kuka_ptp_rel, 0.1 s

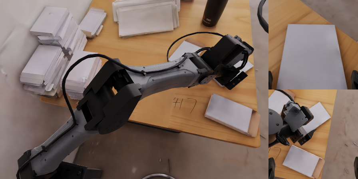R joints 9 85 95 -70 0 0, 346 -257 271, 50 7 -86, 16 -99 0, 97. L joints -49 153 126 -12 -3 -2, 453 -212 33, 54 -57 -62, -72 -69 0, 97. Camera 63 1 546, 43 18 -88, 20 -98 -10

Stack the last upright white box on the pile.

R: GRIP(98.2)
L: PTP_REL {A1 0.00, A2 0.12, A3 -0.43, A4 0.61, A5 0.00, A6 0.00}
L: GRIP(98.2)
